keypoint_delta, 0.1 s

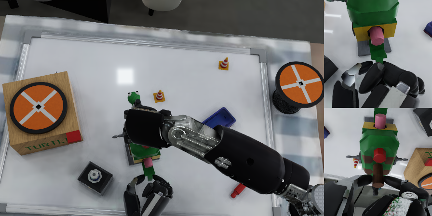R 17 716 260, -15 87 47, -95 0 -31, 17, tips 17 26 146, -1 66 139, -6 41 89, -15 37 86, -37 37 81. L 36 836 179, -5 57 82, 100 -1 7, 16, tips 40 26 134, 54 67 122, 45 47 85, 53 47 79, 68 35 63. Camera 881, 7 92 39, 100 -8 0

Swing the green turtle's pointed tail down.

R500500500484500495517500505i500500500 L499500501517500500486500499t501496501i501503501
